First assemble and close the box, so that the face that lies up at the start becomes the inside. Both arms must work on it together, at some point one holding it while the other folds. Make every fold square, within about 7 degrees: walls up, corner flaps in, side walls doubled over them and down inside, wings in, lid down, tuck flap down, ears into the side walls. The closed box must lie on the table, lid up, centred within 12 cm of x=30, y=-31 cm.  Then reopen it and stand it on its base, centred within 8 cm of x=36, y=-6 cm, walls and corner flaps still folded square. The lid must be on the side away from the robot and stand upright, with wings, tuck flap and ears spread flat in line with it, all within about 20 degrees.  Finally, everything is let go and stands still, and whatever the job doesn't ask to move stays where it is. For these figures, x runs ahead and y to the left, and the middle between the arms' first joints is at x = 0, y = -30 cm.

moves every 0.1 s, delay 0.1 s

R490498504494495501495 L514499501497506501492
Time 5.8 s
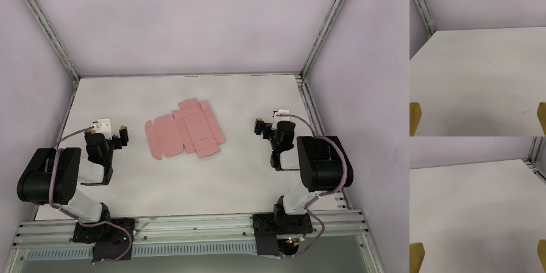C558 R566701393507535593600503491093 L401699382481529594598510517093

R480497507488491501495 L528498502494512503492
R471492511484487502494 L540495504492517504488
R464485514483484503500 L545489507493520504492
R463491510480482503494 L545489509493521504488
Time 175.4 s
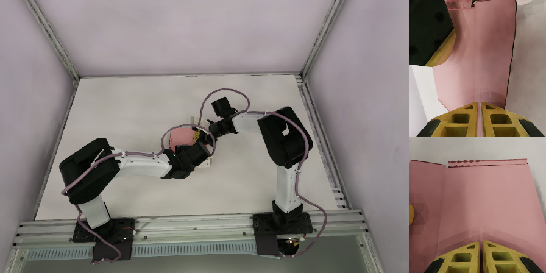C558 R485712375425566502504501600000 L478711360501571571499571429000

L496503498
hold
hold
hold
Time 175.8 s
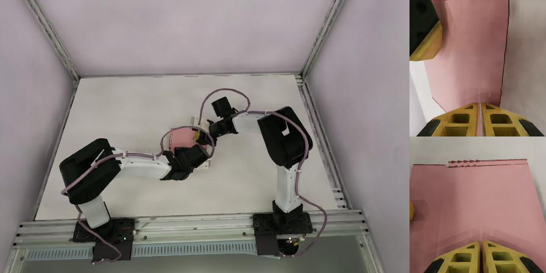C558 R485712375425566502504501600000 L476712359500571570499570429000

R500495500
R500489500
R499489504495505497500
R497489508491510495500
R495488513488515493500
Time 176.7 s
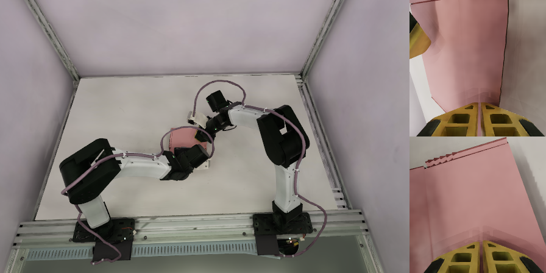C558 R486711378438578502524517596000 L476712359500571570499570429000

R487489518488521495500
R487489518489522495500
R487490517490522494500
R487490517490523494500
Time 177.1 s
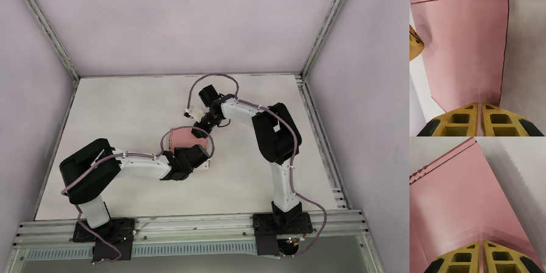C558 R484711382448586503545524586000 L476712359500571570499570429000

R487491517491523494500
R487491517492524494500
R488493518493525494500
R488493518494525494500
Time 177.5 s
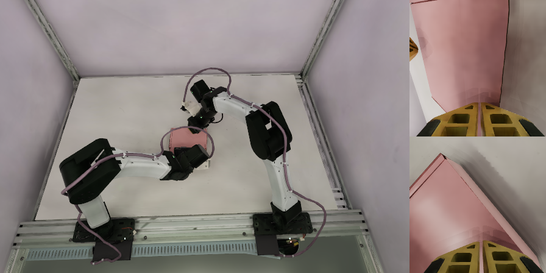C558 R483710386460591504565525572000 L476712359500571570499570429000

R488494517494525493500
R488495517495526493500
R489496517496526493500
R490497515497526493500
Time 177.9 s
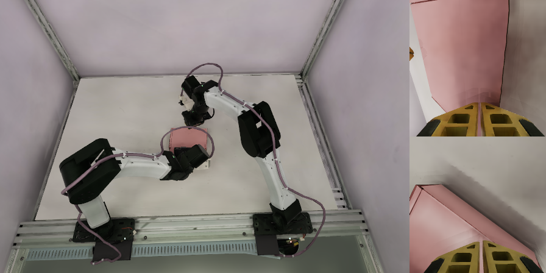C558 R481710390472596506582521553000 L476712359500571570499570429000

R491499515498526492500
R492501514499527492500
R492503513500527492500
R494506510501527492500
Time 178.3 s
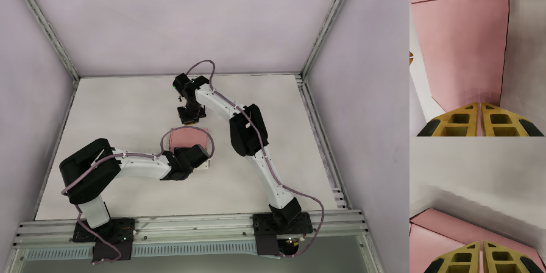C558 R479711394485598508594512531000 L476712359500571570499570429000

R495507508502527491500
R496508505503525492500
R497509503504522494500
R498510501503516497500 L501503500
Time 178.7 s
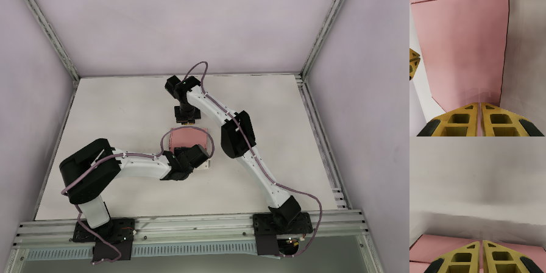C558 R479715396498599511600501509000 L476712359500571570499570429000

R496509503503510500500 L501507499500501500500
R494509502499506502500 L501510500
R493509499496504503500 L501512500
R491506499494503504500 L501513502
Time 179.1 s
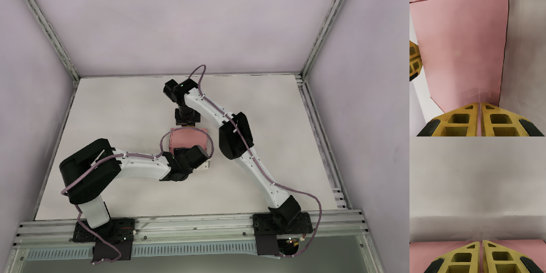C558 R480717395504599510600496501000 L476713359501571571499571429000

R492502498495503504500 L501515503
R492499496496503504500 L500516504
R493498496497502504500 L500516505
R491499500498502504500 L500513503
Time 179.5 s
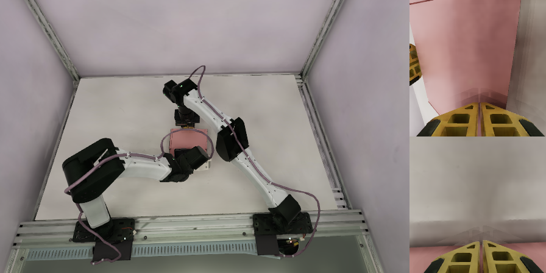C558 R480718394505600507600495500000 L477715360501570571500571430000

R490501502499502505500 L499511502
R489501503499502505500 L498509502
R490501503500502504500 L498509502498501502500
R492500504500502503500 L498509502498501502500
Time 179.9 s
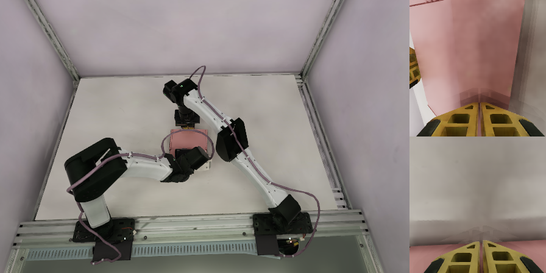C558 R479718393504600505600496500000 L477716360502570571500571430000

R494499505 L498509501498501502500
R495499505 L497509501498501502500
R496499505 L498506501
R496499505 L499504500
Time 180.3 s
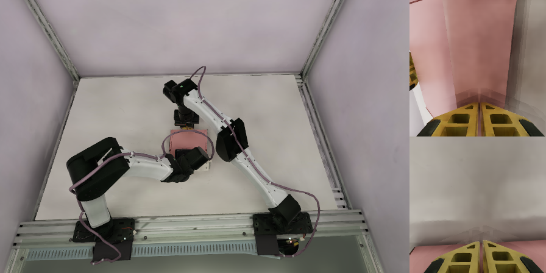C558 R478718393502600505600498498000 L477717360501570571498571430000

R497499504 L501502499
R498499502 L502501499
hold
hold
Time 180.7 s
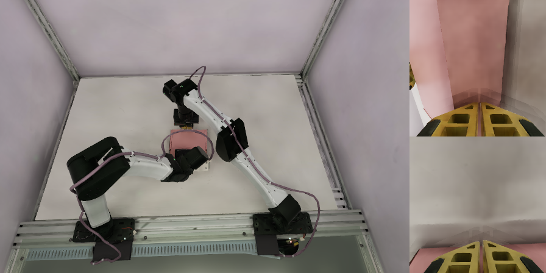C558 R478718394501600506600499498000 L477718360501571570497570429000

hold
hold
R501500497501498500500 L503502500500498500500
R502499495502496500500 L505504499500496500500
R502500495502496500500 L506503500500496500500
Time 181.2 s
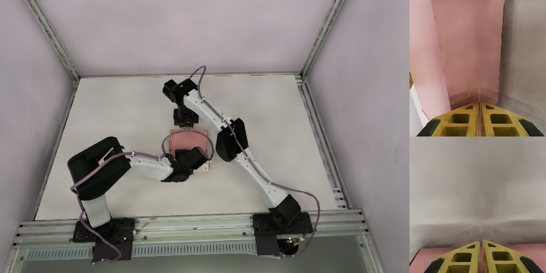C558 R478719394501600506600499498000 L476719360501572570497570428000

R501491498503497501500 L506498504501496499500
R493481505506496504500 L507493509503496497500
R495482503504496503500 L506493511503497498500
R496483501504496502500 L504494512503497498500
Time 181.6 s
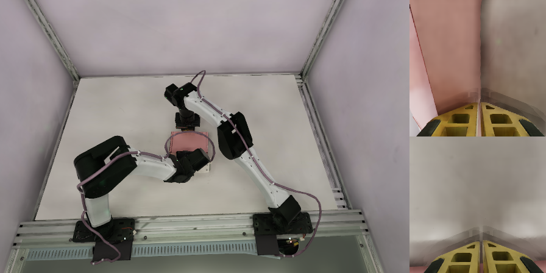C558 R479723393502600505600498498000 L477722359499573568497568427000

R498482499503497501500 L504493512503497498500
R498482499503497501500 L506491511503498497500
R499483499502497501500 L507490509503498497500
R500485499 L508490508503499497500
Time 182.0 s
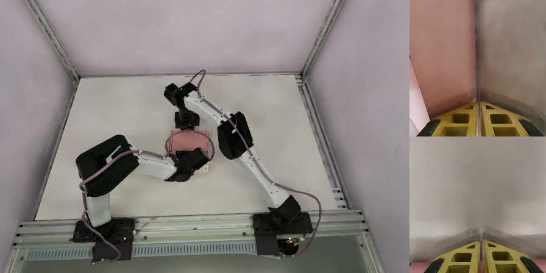C558 R478721393501600506600499499000 L476723361498573568498568427000

R501491499 L508490508503499498500
R503498498 L507490507503499498500
R503503498 L505492506503499498500
R503504498 L501495504
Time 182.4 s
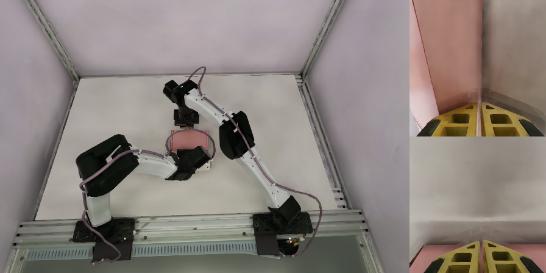C558 R478717393499600508600501501000 L478721362499572569499569428000

R502502499 L499497502
R502502499 L499497502
R502502499 L499498502
R502502499 L500498502
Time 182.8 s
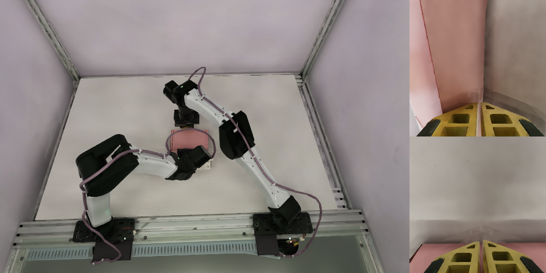C558 R478718393499600508600500501000 L478721362499572569500569428000

R502502499 L500498501
R501502500
R501502500
R501502500
R501502500
R501502500
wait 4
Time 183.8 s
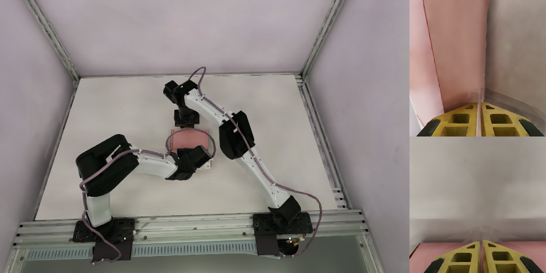C558 R478717393500600508600500501000 L478721363499571570500570429000

R500502500
R500502500
R500503500
R499503500
R500503500
R500503500
R500503500
R500503500
R500498503505500500500 L500498492
R500493506510500500500 L500497484
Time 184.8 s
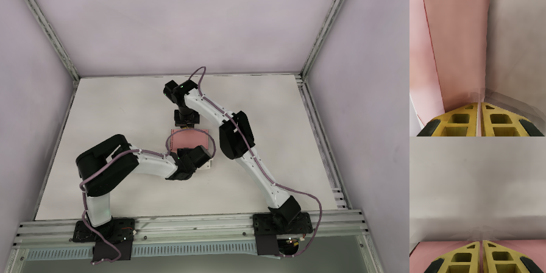C558 R478718393500600508600499501000 L478721363499571570500570429000

R502478505515500500500 L499496480502500500518
R501459503519500501500 L496495479505500500518
R496457504515492505500 L491493485507500501531
R492462506509485510500 L489489494509499501519
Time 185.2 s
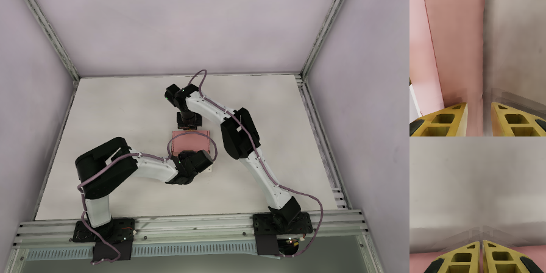C558 R482717392505599515600495502000 L479719359500569572500572431022

R493471511505480513500 L492486501510500500528
R495479507500476513500 L495484503511500500519
R496480507499474515500 L496484504511501501527
R495478505500473516500 L495485504511501501519
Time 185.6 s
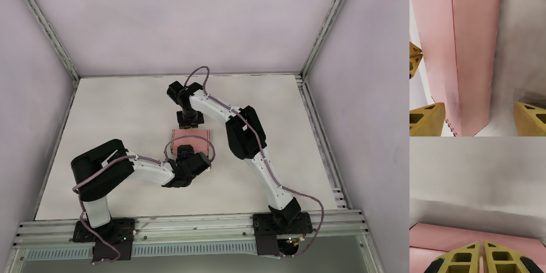C558 R482714392496599514598501519000 L477716360498562579502579438058

R493476503501472518500 L495486504510502502528
R491474502503471519500 L495485504510501502519
R490474502504471520500 L496489502507501502509
R490475502505472521500 L496497498504502502500
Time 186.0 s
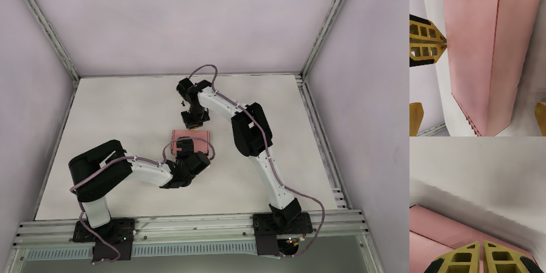C558 R484714391484599505590512541000 L477711363498553585502585447090

R489475502507472522500 L496500496502502502500
R489475502508472522500 L496501495500502502500
R488475501509472523500 L496501495
R488475501510473523500 L496501495
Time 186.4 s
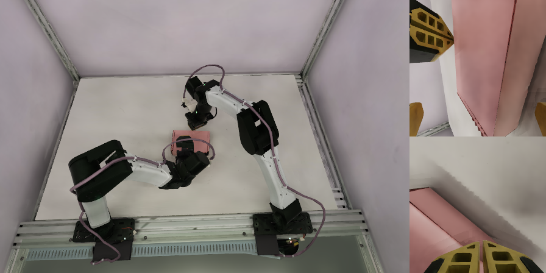C558 R484714390470595498576525561000 L477710364498551586502586449090

R488475500511473524500 L497501495
R488476500512473524500 L498501497
R488476500513474524500 L499501498
R488476499514475525500
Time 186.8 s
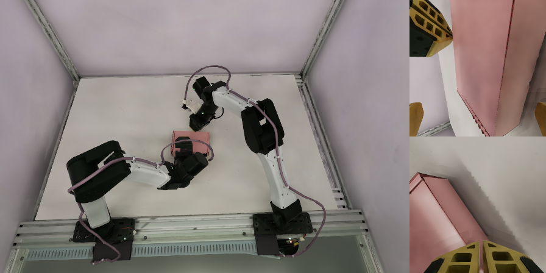C558 R484714389456590493555533577000 L476710363498551586500586449090

R489476499515475525500
R489476498516475525500
R489477498517476525500
R490477497518477525500
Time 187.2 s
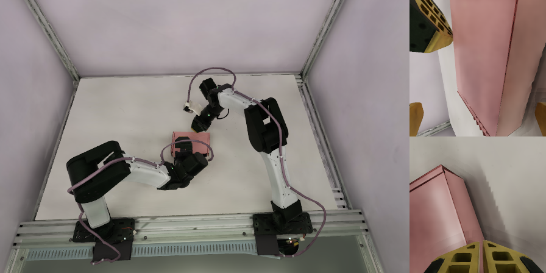C558 R483714388443582489532534589000 L475710363498551586500586449090

R490477496518478526500
R491477496519478526500
R492478497515484520500
R492479498511489515500
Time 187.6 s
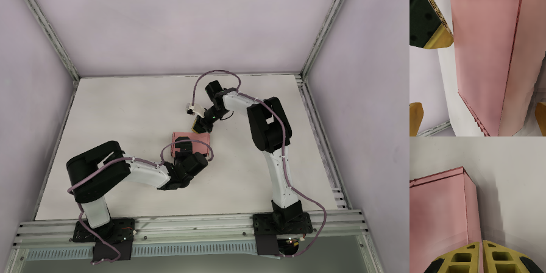C558 R483713387431571487509527596000 L475710363498551586500586449090

R493479498508493511500
R494480497506495509500
R494480498505496509500
R495481498504497508500
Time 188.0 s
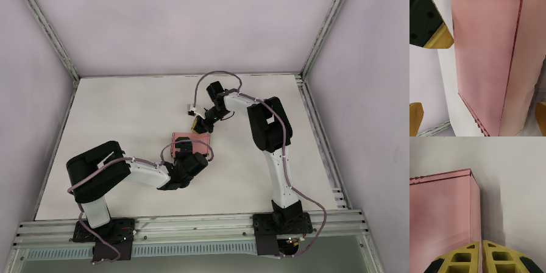C558 R482713387429569485502523597000 L476710363498551586500586449090

R495481500504498507500
R496483502504499506500
R497487503503499504500
R499494502
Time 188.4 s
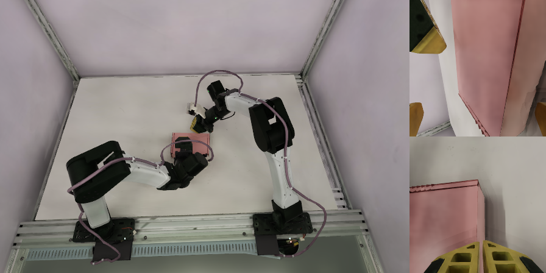C558 R481709386425565485499521598000 L476711363498551586500586449090

hold
R501501502
R501501502
R501501502
R501501502
R500501502
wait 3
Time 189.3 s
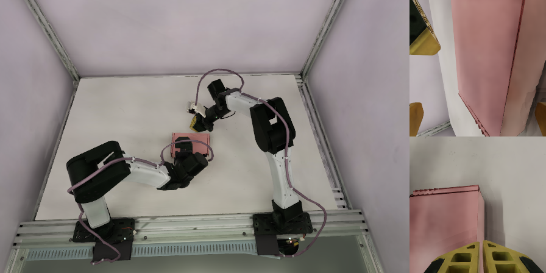C558 R481708386424564486498520598000 L476711363498551586500586449090

R500502500
R500503500
R500504499
R500504500
R500504499
R500504499
R500504499
R501504499
R502506495500502499500
R504508491500503499500
R507510486499504499500
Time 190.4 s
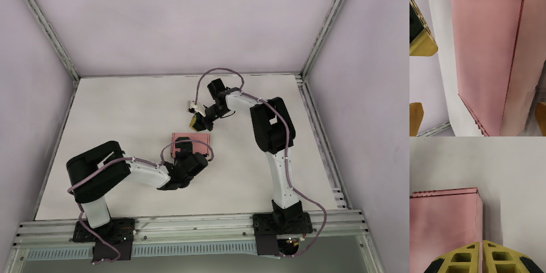C558 R481708386424564486498519598000 L476711363498551586500586449090

R507505486500505500500
R503494493503504501500
R502494496503503500500
R501498499502502500500
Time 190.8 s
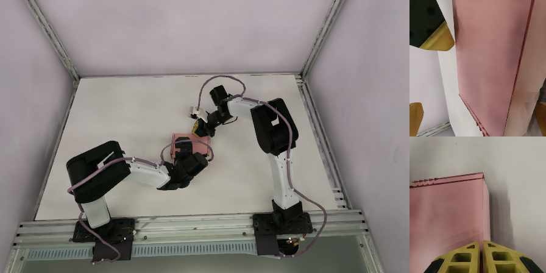C558 R483712383424564487501522598000 L476711363498551586500586449090

R502502499502502499500
R502506498502502499500
R502510498
R502510497
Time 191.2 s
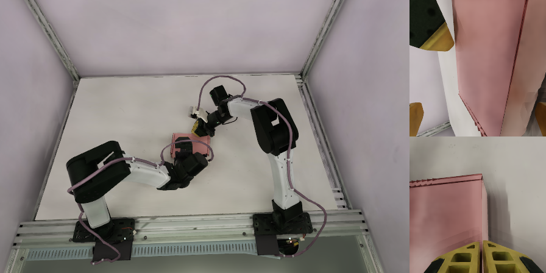C558 R482712383423563488501520598000 L476711363498551586500586449090

R503510496
R503510495
R504510498499502497500
R505510500499502497500
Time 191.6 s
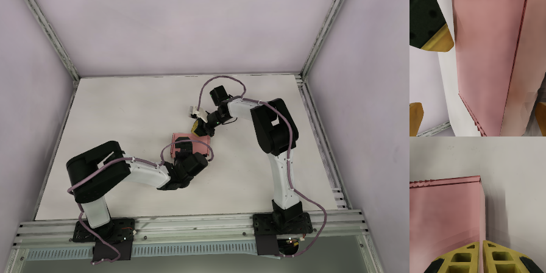C558 R482712384423562489501519598000 L476711363498551586500586449090

R505510501499502497500
R504510503499501497500
R504510506499501497500
R504510507499501497500
R504510506499501497500
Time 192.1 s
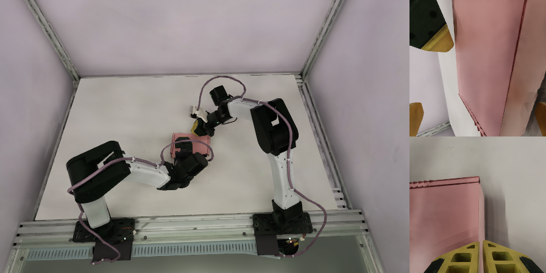C558 R482712385423562490501518598000 L476711363498551586500586449090

R504508504
R503507502
R503507502
R503507502
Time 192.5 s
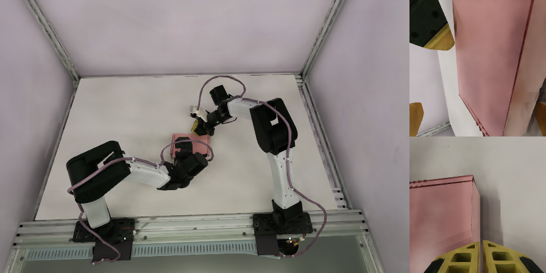C558 R482713386423563490502518598000 L476711363498551586500586449090

R503507501
R503505499
R502505498
R502504497
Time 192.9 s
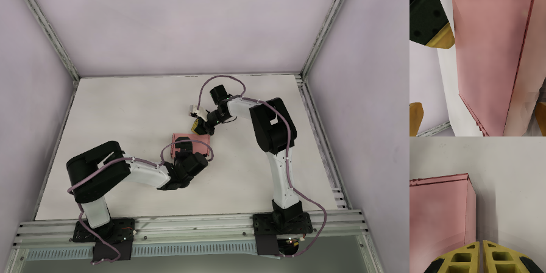C558 R482713387423563491503518598000 L476711363498551586500586449090

R502504497
R502504497
R502504497
R502504498
R502504498
R502504498
R502503498
R502504498
R502503498
R502503498
R502496496
R502489495499501499500
R501488488499502499500
